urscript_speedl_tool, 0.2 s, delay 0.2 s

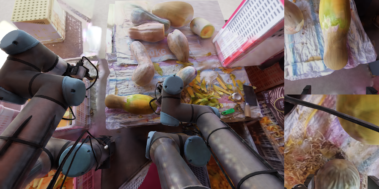R 175 723 236, 14 98 16, -72 -1 69, 88. L -249 570 229, 25 97 -4, -16 0 -99, 88. Camera 800, 3 94 33, 100 -3 0

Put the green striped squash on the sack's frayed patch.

speedl(in_tool([-0.064, 0.011, -0.144, 0.00, 0.00, 0.00]), a=5) # right
rq_move(0) # right
speedl(in_tool([0.000, 0.000, 0.000, 0.00, 0.00, 0.00]), a=5) # left
rq_move(0) # left
